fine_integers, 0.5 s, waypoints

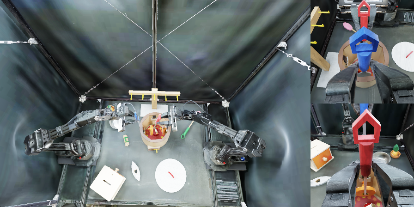R 142 -34 316, -11 98 -17, 99 11 1, 17. L 131 90 368, 13 -84 -52, -99 -14 -2, 17. Camera -204 -17 1252, 44 0 -90, 3 -100 1
14227,-3363,31583,-12376,-13988,-10520,1738,13091,9024,36792,17272,-15197,9938,1734

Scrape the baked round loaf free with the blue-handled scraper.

14548,-4389,31911,-12403,-13910,-10579,0,12835,10580,38016,17376,-15192,9766,0
